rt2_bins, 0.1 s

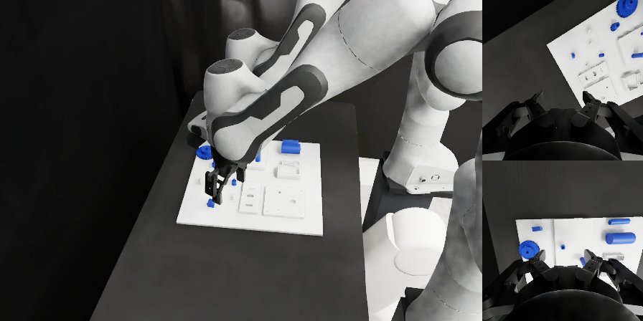R 501 -269 76, 0 -1 -100, -100 -3 0, 85. L 483 50 154, -1 -1 -100, -45 -89 2, 85. Camera 345 798 880, 11 -76 -64, -99 -15 0

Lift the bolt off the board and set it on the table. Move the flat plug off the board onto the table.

0 128 128 128 128 128 128 0 133 123 124 129 128 136 0
